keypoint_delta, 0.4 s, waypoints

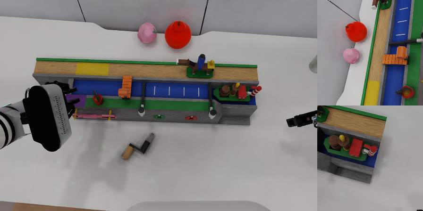R 329 600 209, -6 98 20, 96 0 27, 39. L -193 558 251, 25 75 61, 18 59 -79, 19. Camera 771, 0 93 38, 100 0 0

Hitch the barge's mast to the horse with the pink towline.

R500500501495500498504500500 L487589447479490523495488510
